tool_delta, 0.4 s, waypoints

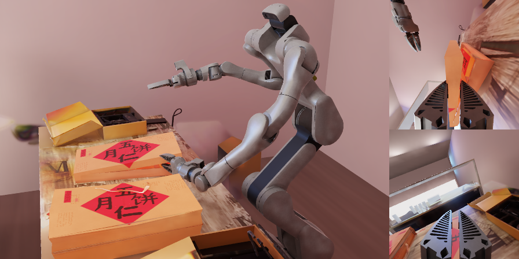R -224 564 2185, -96 20 -17, -8 38 92, 21. L -145 838 1877, -59 9 80, 15 99 0, 38. Base. Camera 919, 0 34 94, 100 0 0

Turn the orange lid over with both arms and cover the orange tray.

R500500500500500500501 L500503501500500500462 B500500500
